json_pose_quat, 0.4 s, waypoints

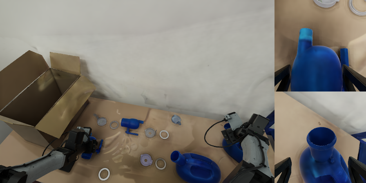R 333 -557 164, 58 -28 -76, 15 -89 44, 86. L 323 228 43, 59 -12 -80, -9 -99 8, 77. Camera -42 -52 864, 69 0 -73, 0 -100 0
{"right": {"position": [0.333, -0.557, 0.164], "rotation": [0.191, 0.929, 0.141, 0.285], "gripper": 0.086}, "left": {"position": [0.323, 0.228, 0.043], "rotation": [0.051, 0.948, -0.032, 0.312], "gripper": 0.077}}

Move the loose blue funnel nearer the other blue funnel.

{"right": {"gripper": 0.087}, "left": {"position": [0.323, 0.227, 0.038], "rotation": [0.051, 0.950, -0.041, 0.305], "gripper": 0.073}}
